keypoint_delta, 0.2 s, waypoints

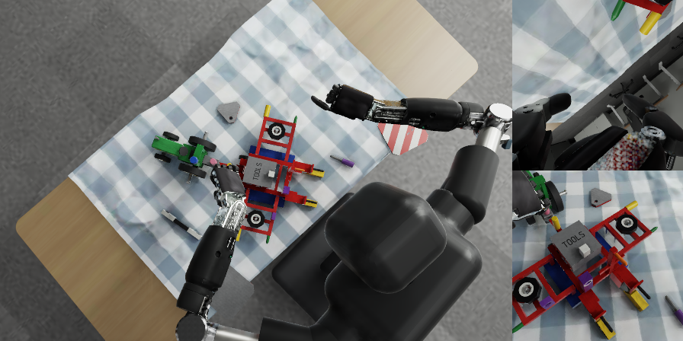R 179 973 301, -59 64 49, -80 -55 -24, 52, tips 15 12 146, -2 87 141, -2 40 81, -17 39 79, -33 39 78. L -94 990 71, -30 95 8, 29 1 96, 51, tips 7 16 147, 22 89 138, 14 40 79, 28 40 75, 44 41 72. Camera 1104, 0 99 10, 100 0 0

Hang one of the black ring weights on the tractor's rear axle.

R494502491509499511496497502t500501500i500499500 L498502486503503503502502490t500500500i500500500
